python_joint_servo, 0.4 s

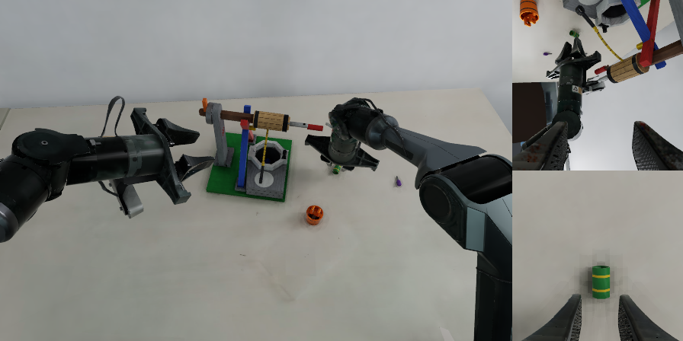R joints 19 129 -94 -14 52 56, 463 -195 46, 23 -13 -96, -50 -87 0, 28. L joints -3 82 -57 -66 45 -82, 338 103 280, 46 -71 -53, 88 45 16, 48. Camera -2 27 714, 56 -3 -83, -5 -100 0
right.servo_j([0.333, 2.255, -1.637, -0.251, 0.901, 0.985])
right.gripper.move(0.028)
left.servo_j([-0.045, 1.437, -0.997, -1.153, 0.788, -1.437])
left.gripper.move(0.048)

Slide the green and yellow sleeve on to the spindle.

right.servo_j([0.329, 2.276, -1.614, -0.259, 0.856, 0.983])
